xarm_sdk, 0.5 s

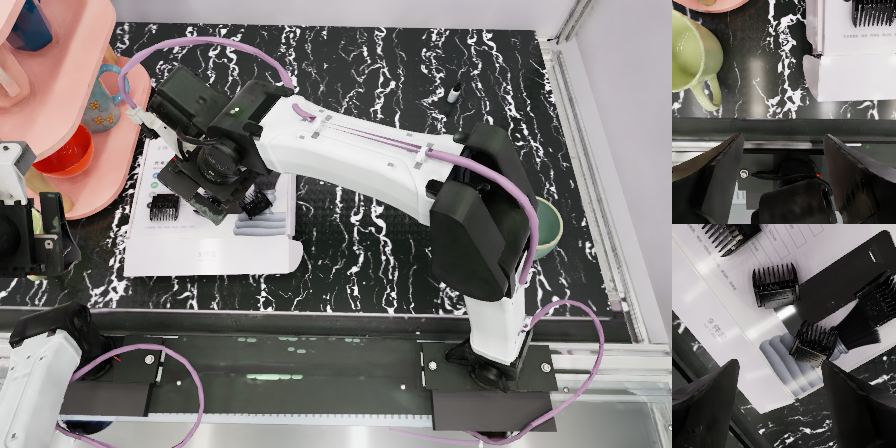R 227 104 153, 26 44 -86, 87 -49 2, 67. L 119 329 176, 57 1 -82, 1 -100 0, 64. Camera -103 -67 724, 45 0 -90, 2 -100 1
right.set_servo_cartesian([227.3, 104.0, 153.2, 179.0, -31.0, 61.3])
right.set_gripper_position(656)
left.set_servo_cartesian([118.6, 328.6, 176.3, -179.9, -34.8, 0.7])
left.set_gripper_position(631)

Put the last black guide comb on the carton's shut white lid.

right.set_servo_cartesian([222.5, 96.1, 169.6, 179.0, -31.9, 61.2])
right.set_gripper_position(661)
left.set_servo_cartesian([118.7, 328.8, 176.3, -179.8, -34.8, 0.7])
left.set_gripper_position(636)
